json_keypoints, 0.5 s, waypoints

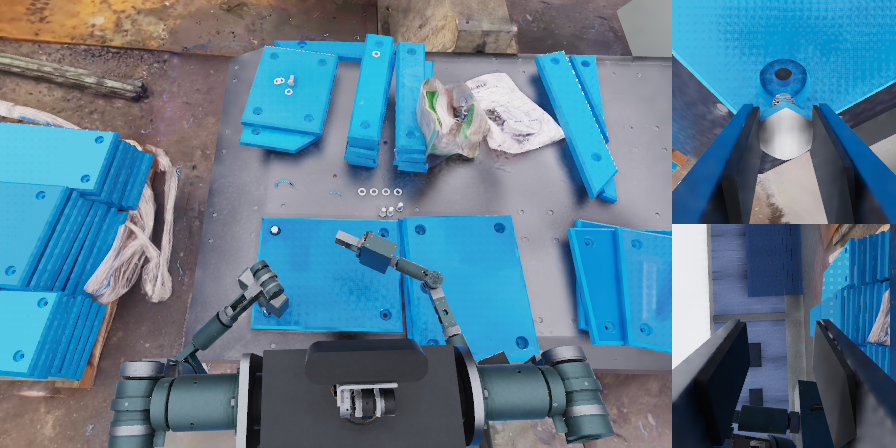R 408 11 285, 45 89 0, -3 2 -100, 30. L 252 247 116, -16 9 -98, -62 -78 3, 22. Camera 27 42 1396, 36 -2 -93, -3 -100 1
{"right": {"points": [354.3, -96.7, 285.0, 409.1, 10.2, 309.8, 407.3, 10.9, 259.6]}, "left": {"points": [271.1, 235.7, 233.7, 238.8, 230.3, 116.3, 264.9, 263.3, 115.2]}}

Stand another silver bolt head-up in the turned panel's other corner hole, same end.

{"right": {"points": [354.3, -96.6, 285.0, 409.0, 10.2, 309.8, 407.3, 11.0, 259.7]}, "left": {"points": [270.1, 236.0, 227.1, 242.2, 231.9, 109.1, 263.9, 259.5, 108.3]}}
